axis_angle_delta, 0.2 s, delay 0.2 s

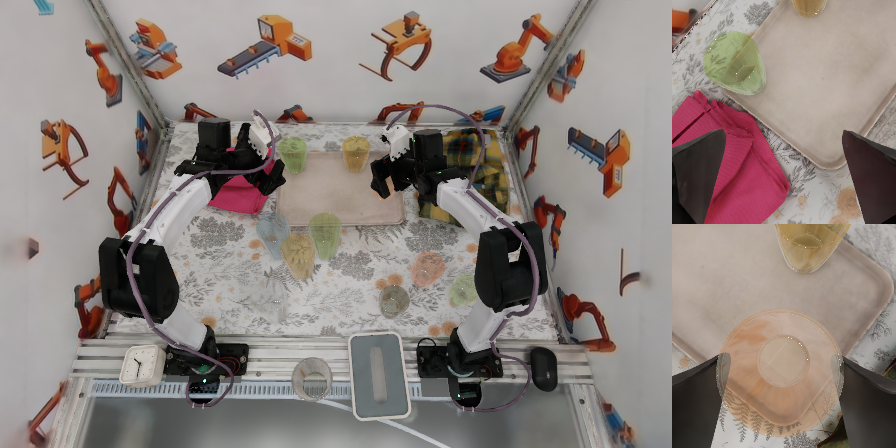R 452 -138 137, 62 52 -59, 64 -77 -1, 83. L 440 162 192, 60 -61 -52, -76 -64 -12, 95. Camera -137 -6 946, 48 0 -88, 1 -100 0

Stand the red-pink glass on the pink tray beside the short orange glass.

right position: 5.6 -1.2 -0.5; rotation: -0.10 0.33 0.94 3.5; gripper: 4.1
left position: -6.6 0.5 1.8; rotation: -0.06 -0.20 -0.98 15.5; gripper: 9.5
